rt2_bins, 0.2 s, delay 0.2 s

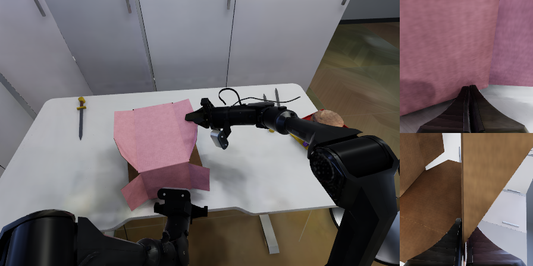R 434 -11 158, 29 91 -28, -8 32 94, 3. L 257 17 15, 85 -13 -51, -15 -99 0, 0. Camera -15 -10 607, 65 -5 -76, -7 -100 0

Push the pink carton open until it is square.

0 128 128 128 128 128 128 255 127 128 127 130 129 125 255
